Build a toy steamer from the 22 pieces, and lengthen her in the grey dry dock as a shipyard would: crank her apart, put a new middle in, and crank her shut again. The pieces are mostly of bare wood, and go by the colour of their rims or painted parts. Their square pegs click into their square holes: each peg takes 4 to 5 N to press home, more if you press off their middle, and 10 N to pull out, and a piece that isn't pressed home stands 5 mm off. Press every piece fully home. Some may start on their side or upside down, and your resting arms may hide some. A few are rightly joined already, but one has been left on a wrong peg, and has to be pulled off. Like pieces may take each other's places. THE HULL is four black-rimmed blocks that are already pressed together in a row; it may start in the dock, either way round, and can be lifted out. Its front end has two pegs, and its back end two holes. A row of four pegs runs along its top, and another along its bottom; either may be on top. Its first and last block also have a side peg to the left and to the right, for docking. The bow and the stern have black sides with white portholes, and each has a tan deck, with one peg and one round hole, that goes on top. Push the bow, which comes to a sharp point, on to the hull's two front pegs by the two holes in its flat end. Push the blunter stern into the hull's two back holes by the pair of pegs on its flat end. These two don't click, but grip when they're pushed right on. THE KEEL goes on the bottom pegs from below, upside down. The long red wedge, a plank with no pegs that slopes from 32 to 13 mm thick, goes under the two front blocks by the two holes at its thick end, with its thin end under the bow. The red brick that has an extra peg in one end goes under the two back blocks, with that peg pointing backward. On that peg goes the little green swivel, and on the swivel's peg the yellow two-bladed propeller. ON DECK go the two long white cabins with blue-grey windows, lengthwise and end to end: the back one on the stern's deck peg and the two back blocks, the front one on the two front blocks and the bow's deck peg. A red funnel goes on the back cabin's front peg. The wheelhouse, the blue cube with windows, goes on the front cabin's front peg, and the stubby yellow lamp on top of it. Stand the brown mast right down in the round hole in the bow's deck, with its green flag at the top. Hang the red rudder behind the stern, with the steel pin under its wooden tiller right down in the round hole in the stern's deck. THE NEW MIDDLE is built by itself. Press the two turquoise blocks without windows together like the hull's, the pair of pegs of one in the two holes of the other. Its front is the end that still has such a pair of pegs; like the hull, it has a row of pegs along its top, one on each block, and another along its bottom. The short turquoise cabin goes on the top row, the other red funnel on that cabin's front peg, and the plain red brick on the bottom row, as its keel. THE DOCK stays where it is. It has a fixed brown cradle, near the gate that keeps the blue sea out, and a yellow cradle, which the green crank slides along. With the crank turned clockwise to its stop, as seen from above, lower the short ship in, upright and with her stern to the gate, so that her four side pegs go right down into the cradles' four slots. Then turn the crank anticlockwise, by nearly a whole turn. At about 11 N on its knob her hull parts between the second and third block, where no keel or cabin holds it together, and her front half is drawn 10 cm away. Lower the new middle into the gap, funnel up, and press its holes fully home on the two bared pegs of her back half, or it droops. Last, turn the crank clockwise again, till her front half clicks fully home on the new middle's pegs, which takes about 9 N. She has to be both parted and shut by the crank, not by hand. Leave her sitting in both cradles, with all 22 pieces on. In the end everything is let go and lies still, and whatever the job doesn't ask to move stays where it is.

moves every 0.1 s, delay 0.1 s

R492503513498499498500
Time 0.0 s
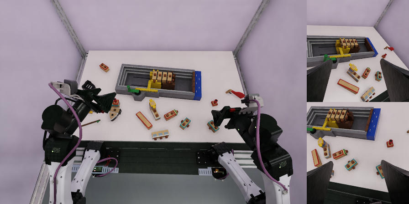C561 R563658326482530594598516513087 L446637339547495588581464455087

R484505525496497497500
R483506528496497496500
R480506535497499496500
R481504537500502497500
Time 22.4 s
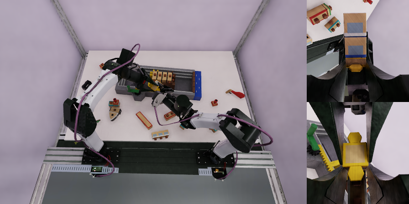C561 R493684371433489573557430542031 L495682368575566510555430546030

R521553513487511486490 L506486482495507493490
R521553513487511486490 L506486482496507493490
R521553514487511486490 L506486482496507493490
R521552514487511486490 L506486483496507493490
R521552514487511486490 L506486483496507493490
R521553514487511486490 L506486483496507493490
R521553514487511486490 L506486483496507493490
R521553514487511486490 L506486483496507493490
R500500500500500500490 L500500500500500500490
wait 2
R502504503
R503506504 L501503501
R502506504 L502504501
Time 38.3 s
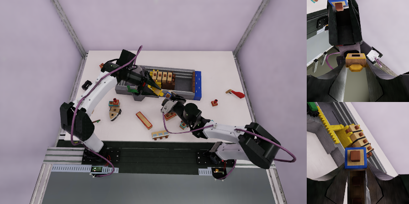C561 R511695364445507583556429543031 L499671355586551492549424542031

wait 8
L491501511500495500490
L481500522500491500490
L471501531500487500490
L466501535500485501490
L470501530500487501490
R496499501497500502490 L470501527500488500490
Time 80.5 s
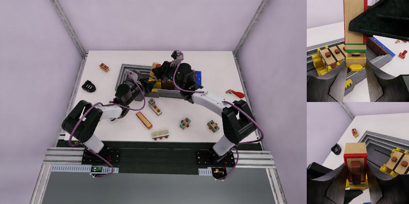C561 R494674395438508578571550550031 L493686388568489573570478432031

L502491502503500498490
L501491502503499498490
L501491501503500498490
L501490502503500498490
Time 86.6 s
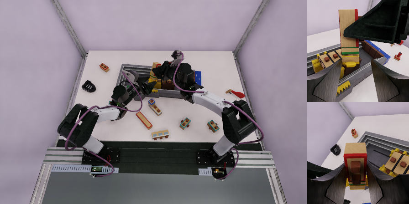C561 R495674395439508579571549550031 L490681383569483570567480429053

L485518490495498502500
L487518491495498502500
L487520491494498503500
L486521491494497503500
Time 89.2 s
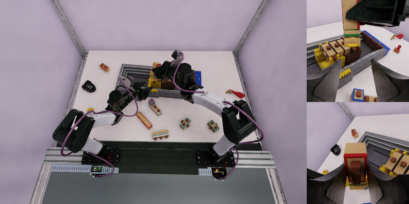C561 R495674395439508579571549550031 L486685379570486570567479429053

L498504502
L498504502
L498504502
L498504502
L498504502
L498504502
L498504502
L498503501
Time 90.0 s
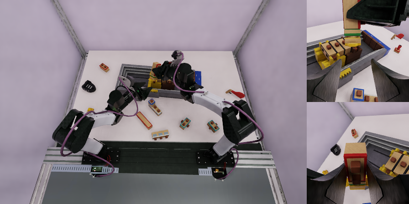C561 R495674395439508579571549550031 L486686379569487571568479430053

L499502500
hold
hold
hold
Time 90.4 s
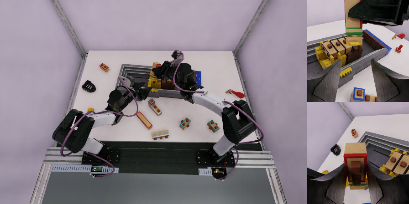C561 R495674395439508579571549550031 L485686379569488572569479431053

hold
R512500509500503500490
R525500517500506500490
R536500524500509500490 L503499504501504502520
R543500528500511500490 L505500508501507504520
R541500525500511500490 L507499512501510505515
R540500522500510500490 L512498517501513507515
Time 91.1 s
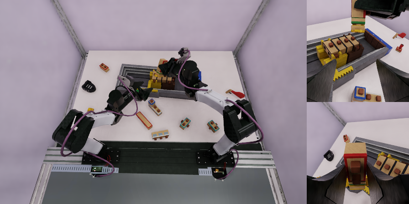C561 R507674403448508585576549542031 L484686381570489571568479430073

R540500521500510500490 L517499518502516509514
R542500521500510500490 L518501517502518510509
R544499520500510500490 L518504517502520511500
R544499518500510500490 L517506516502520512500
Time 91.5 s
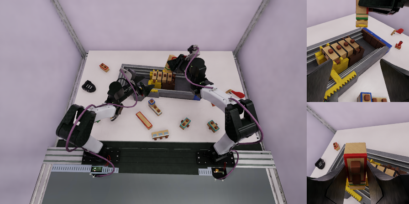C561 R520674410457508590580549534031 L488685387578493562560483422087

R543499517500510500490 L517507516502520512500
R544499516500510500490 L517509515501521512500
R544499514500510500490 L516512516501522512500
R541499513500510500490 L514513515501520512500
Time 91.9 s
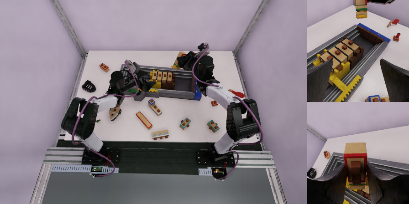C561 R534674415467508594583549525031 L492685393587500549549489413087

R540499511500509500490 L514517516501522513500
R539499510500509500490 L515519517501523513500
R532499508500507500490 L516521519501525513500
R524499506500506500490 L514526518500524514500
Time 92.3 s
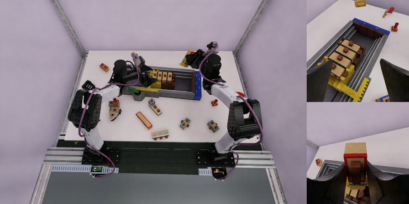C561 R546674418477508597585549517031 L497688400594508533534495406087

R512499503 L512529514499524513500
R505499501 L510529511498523512500
R504499501 L509529509498521511500
R504499501 L507529507497520510500
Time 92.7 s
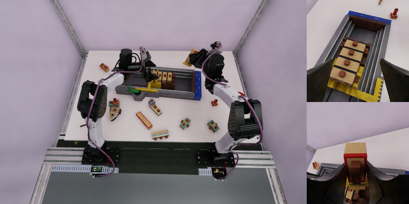C561 R548674419478508597586549515031 L502693407597519517517500401087

R504499501 L506528504497519509500
R504499501 L505526502497518507500
R504499501 L504525499496516506500
R503499501 L503523497496515505500
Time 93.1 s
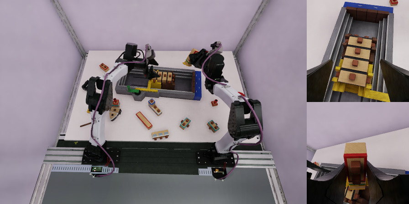C561 R548674419478508597586549515031 L504698412596528505505502400087

R502499501 L502518494495512503500
L502514492495511502500
L503513491495511501500
L504509494496510499500
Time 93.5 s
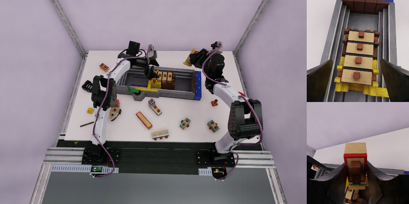C561 R549674419478508597586549515031 L504702413594534499498502400087

L505510494496510499500
L505512492495510499500
L505510493495509499500
L505508491495509498500
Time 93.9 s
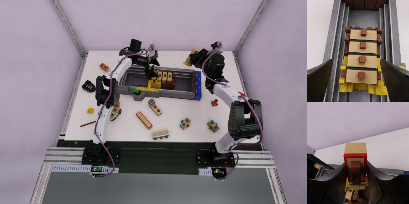C561 R549674419479508597586549514031 L505704415593537495494503400087

L504507488494507497500
L504505487495506497500
L504504487495506496500
L504503488495506496500
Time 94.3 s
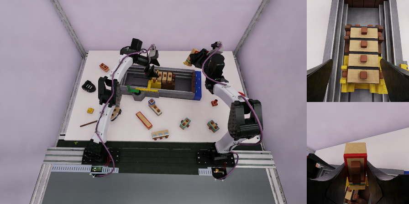C561 R549674419479508597586549514031 L505705415592538493492502400087

L504502489495505496500
L505502491496505495500
L506502491496505495500
L506502492496505495500
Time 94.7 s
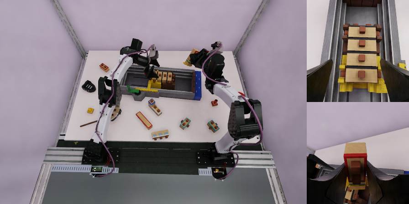C561 R549674419479509597586549514031 L505705414592539493492500400087

L506502491496505495500
L505502492496505495500
L506502492497505495500
L506502492497505495500
L506501492497505495500
L505501492497505495500
L506501492497505495500
L506501492497505495500
L511504491497505495500
L514507491497505495500
L516509490497505495500
L516508490497505495500
L516505489497504495500
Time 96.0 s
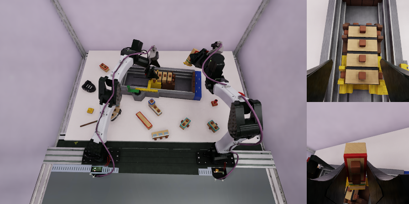C561 R549674419479508597586549514031 L506708414592539492491500400087

L516501491498504495500
L515500491499504495500
L515493492500504494500
L512493492500504495500
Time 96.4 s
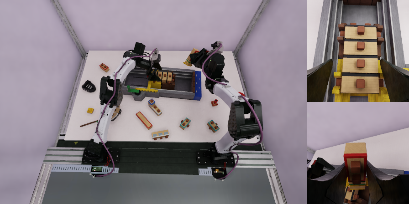C561 R549674419479508597586549514031 L509712413592538491490500400087

L510491492500503495500
L508489493500503496500
L507489493500503496500
L506489493500503496500
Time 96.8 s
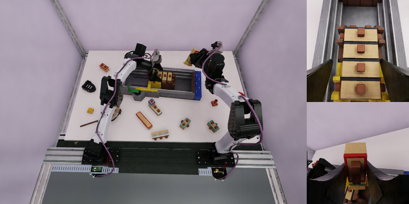C561 R549674419479508597586549514031 L510713413592537491490500400087

L506489493500503496500
L506489492500503497500
L506489492500504497500
L506489492500504497500
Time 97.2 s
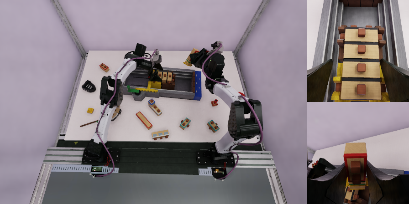C561 R549674419479508597586549514031 L510713413593537491490500400087

L505488492500504497500
L506488492500504497500
L506488492500504497500
L505488492500503497500
L506488493500503497500
L505488493500503497500
L505488493500504497500
L505488493500504497500
L506488493500504497500
L506489493500503496500
L506489494500503496500
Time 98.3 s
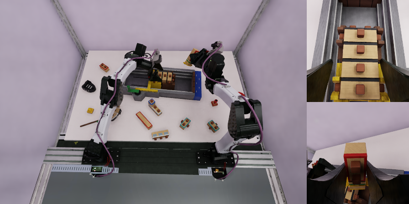C561 R549674419479508597586549514031 L510712413592537491490499400087

L506490493500504496500
L506488493500504497500
L505488493500504497500
L508491493500504497500
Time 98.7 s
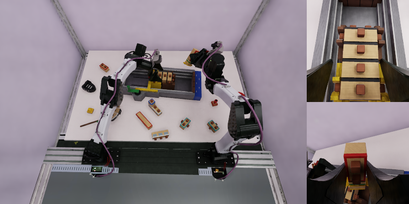C561 R549674419479508597586549514031 L510712413592537491490499400087

L511495493501504496500
L511496493501504496500
L512499493500503497500
L512499493499503497500
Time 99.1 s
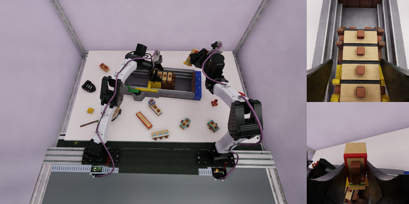C561 R549674419479508597586549514031 L511713412593537490490500401087

L511500493499503497500
L510500494499503497500
L510503494499502498500
L510503494499502498500
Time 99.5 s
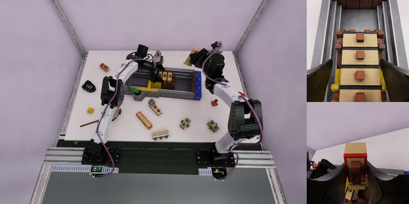C561 R549674419479508597586549514031 L513713412593536490489501401087

L508504493499502498500
L507502493499503498500
L505502493499502499500
L503501494498502499500
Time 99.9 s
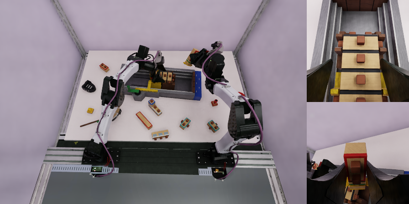C561 R549674419479508597586549514031 L514714412593535491490501401087

L504501494498502499500
L503501493499503499500
L503501493499503499500
L503501494499503499500
L503501493499503499500
L503501493499503499500
L503501494499503499500
L503501493499503499500
L503501493499503499500
L503501493499503499500
L503501493499503499500
L503501493499503499500
L503501494499503499500
L503501494
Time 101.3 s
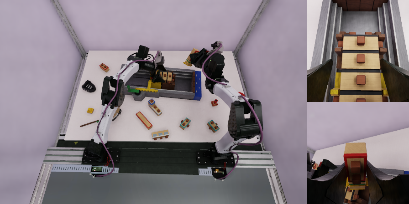C561 R549674419479508597586549514031 L515714412593535490489501401087

L502501495
L501501496
L501501497
L501501497
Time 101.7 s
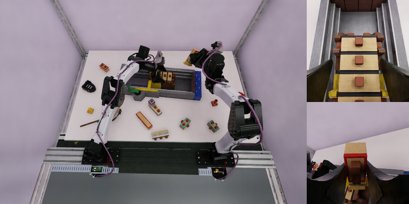C561 R549674419479508597586549514031 L515714411593535489488501401087

L501501497
L501501497
L501501497
L501501497
L501501497
L501500498
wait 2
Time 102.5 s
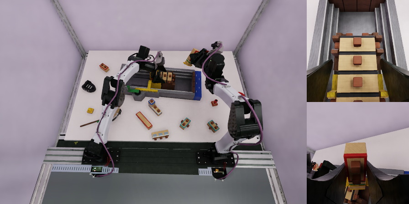C561 R549674419479508597586549514031 L515714411593535488488500401087

hold
hold
L501500501499500499460
L501500501500500499460
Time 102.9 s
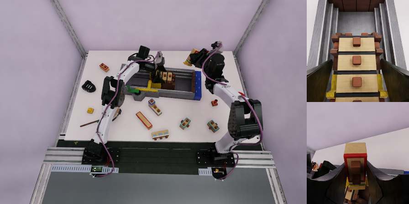C561 R549674419479508597586549514031 L515714410593535488487500401075

L501500501500500500460
L501500502500499500460
L501500502500499500460
L501500502500499500460
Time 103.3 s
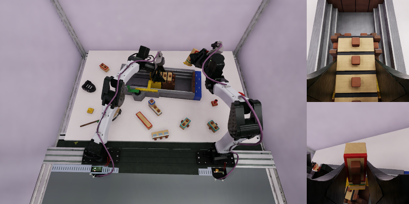C561 R549674419479508597586549514031 L515714410593534488487499401063

L501501502
L501501502
L501500502
L501500502
L501500502
L501500502
L501501502
L501501502
L501500502
L501500502
L501501502
L501500502
L501500502
L501497502501500499490
L501493502502500499490
L501489502
L501486502503500499490
L501482502504499498490
L501478502505500498490
L501473502506500498490
L501468502507500497490
L501462501508500497490
L501457501509500496490
L501453501509500496490
L501448501510500496490
L501451501510500496490
L501454501510500496490
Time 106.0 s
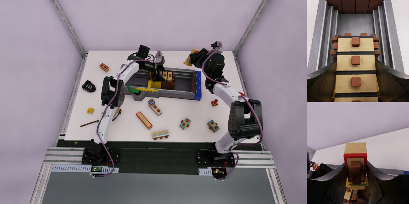C561 R549674419479508597586549514031 L515712410593534488487500401063

L501458502509500496490
L501461502509500496490
L501463502508500496490
L501464502508500496490
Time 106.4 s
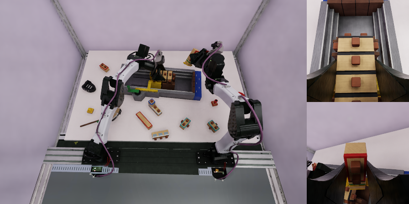C561 R549674419479508597586549514031 L515710410593534488487501401063

L501463502508500496490
L501463502508500496490
L501464502508500496490
L501463502508500496490
L501463502508500496490
L501463502508500496490
L501463502508500496490
L501463502508500496490
L501465502508500497490
L501472502507500497490
L501484502504500498490
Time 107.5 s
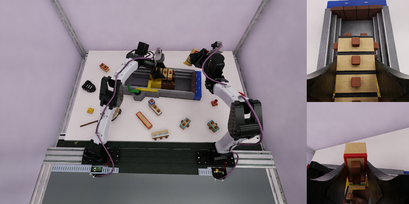C561 R549674419479508597586549514031 L515702410594532490487507401063

L501497502
L500504502
L500504502
L500504502
L500504502
L500504502
L500504502
L501504502
L501504502
L500504502
L500505502
L500505501
L500505501
L500505501
L500505501
L500505501
L500505501
L500505501
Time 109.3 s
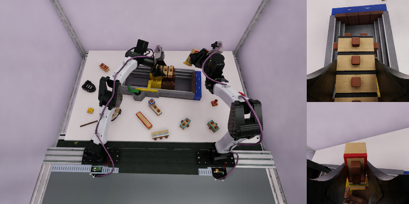C561 R549674419479508597586549514031 L515699410595531491487510401063

L499498500495497498490
L498491499490495496490
L497484497484493494490
L496473495481491491490
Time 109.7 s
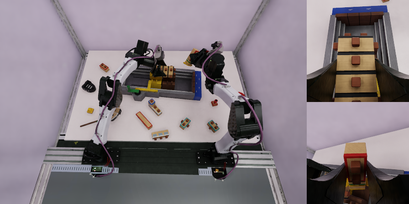C561 R549674419479508597586549514031 L516701410595530492491502400063

L495466495480490489490
L493465497480489488490
L492468500480488487490
L492475501480488487490
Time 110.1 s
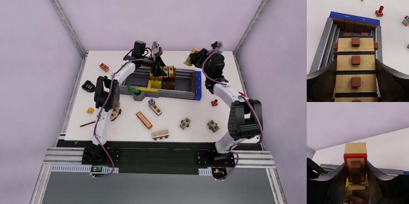C561 R549674419479508597586549514031 L515694408598520496500482402063

L493480502479487488490
L494480502479487488490
L493477503479486487490
L492476505480485487490
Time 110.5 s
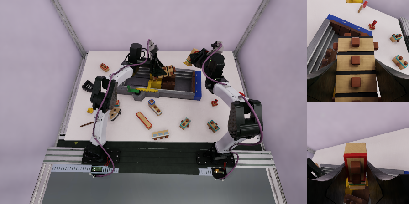C561 R549674419479508597586549514031 L513693407599510501505459409063

L491475507480483488490
L491475509480482488490
L491476509480481488490
L491477510480481488490
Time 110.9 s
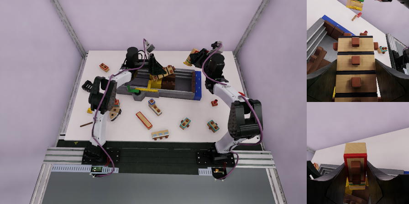C561 R549674419479508597586549514031 L512689406600503509509440421063

L490478511479480487490
L490479511479480487490
L489480511478479487490
L489480512479479487490
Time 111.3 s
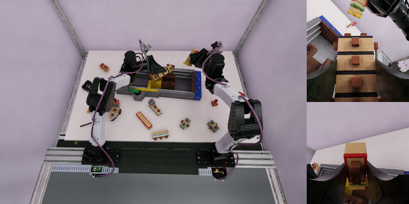C561 R549674419479508597586549514031 L510687406598498520512423437063

L489479512479479487490
L489480512479480487490
L490482511479480487490
L490485510478480487490
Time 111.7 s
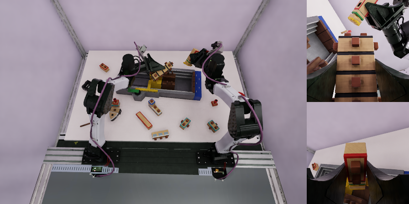C561 R549674419479508597586549514031 L508684406594497533512410457063

L490491510479480487490
L490495510480480487490
L492499509483482489490
L492501509485483490490
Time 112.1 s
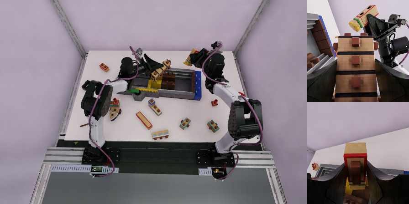C561 R549674419479508597586549514031 L505686407589498545508402479063

L493499509490485492490
L493496509494487493490
L493492508498489494490
L494490507501491495490
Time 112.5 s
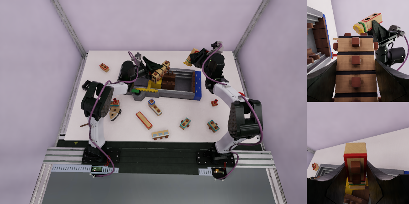C561 R549674419479508597586549514031 L505688407586500551505401492063

L494490506502492496490
L495490506503492497490
R494503494498497504490 L495491506503493497490
R488505487496494509490 L495491505503493498490
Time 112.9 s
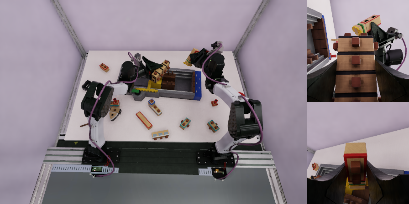C561 R549674419479508597586550514031 L504688407585500552504400492063

R480509479494491515490 L495491505503493498490
R474513471492488519490 L495492505503493498490
R471513466491486522490 L495492505503493498490
R467506463493485524490 L495492505503493498490
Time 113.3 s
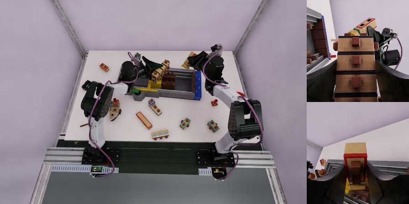C561 R545680415471514595577562514031 L504688407585500552504400492063

R465499463494484525490 L495493505503493498490
R464498462495484526490 L495493505503493498490
R465498462494484526490 L496493505502494498490
R465498462494484526490 L496493505502494498490
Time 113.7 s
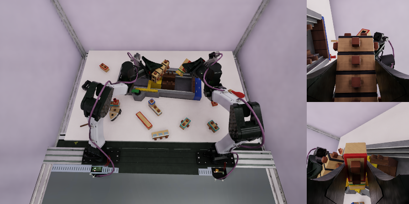C561 R536684406457513589559579517031 L504687408585499553504400492063

R466498462494484526490 L497494505502494498490
R466496462495484526490 L497494505502495498490
R467498462494485526490 L497494504502495499490
R468500462494485526490 L497495504502495499490
